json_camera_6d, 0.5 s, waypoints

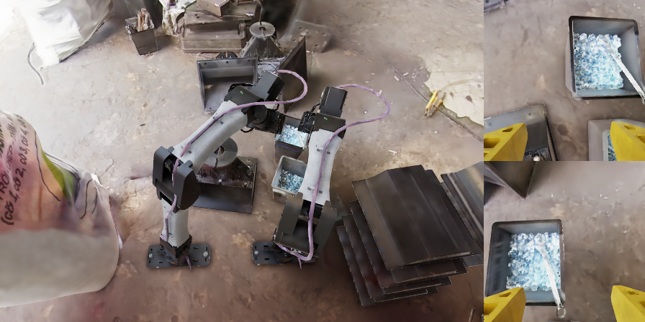R 240 -107 860, 17 -13 98, 94 33 -11, 61. L 83 -118 869, 29 7 95, 93 22 -30, 61. Camera 921, -1 -51 -86
{"right": {"position": [0.240, -0.107, 0.860], "rotation": [0.304, -0.936, -0.180, 0.938, 0.326, -0.114], "gripper": 0.061}, "left": {"position": [0.083, -0.118, 0.869], "rotation": [0.231, -0.973, 0.004, 0.927, 0.219, -0.304], "gripper": 0.061}}

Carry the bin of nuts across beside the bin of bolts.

{"right": {"position": [0.240, -0.107, 0.860], "rotation": [0.304, -0.936, -0.178, 0.938, 0.326, -0.114], "gripper": 0.061}, "left": {"position": [0.084, -0.117, 0.873], "rotation": [0.227, -0.974, 0.009, 0.931, 0.214, -0.297], "gripper": 0.061}}
